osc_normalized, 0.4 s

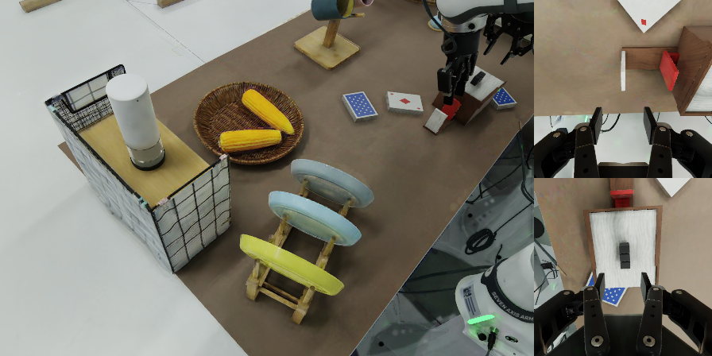R 343 -66 170, 0 -1 -100, 99 -12 0, 46. L 353 111 130, -40 5 -92, -8 -100 -2, 52. Camera 246 960 732, 35 -45 -82, -72 -69 7

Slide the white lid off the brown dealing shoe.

[0.001, -0.001, -0.052, 0.001, -0.003, 0.025, -0.03, 0.000, 0.003, -0.050, -0.006, 0.020, 0.001, -0.18]
